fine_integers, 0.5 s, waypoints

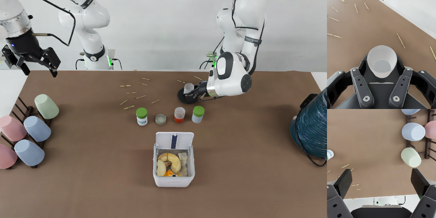R 541 -407 372, 1 0 -100, -9 -100 0, 88. L 318 129 34, -47 -53 -70, -75 66 0, 70. Camera 1058 -30 889, -59 3 -81, 1 100 2
54145,-40706,37165,-31351,1414,-87,8760,31850,12922,3428,9819,-21776,4132,6954

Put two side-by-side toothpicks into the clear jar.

54145,-40707,37167,-31351,1415,-88,8760,34654,14730,9193,11147,-21982,3796,2999
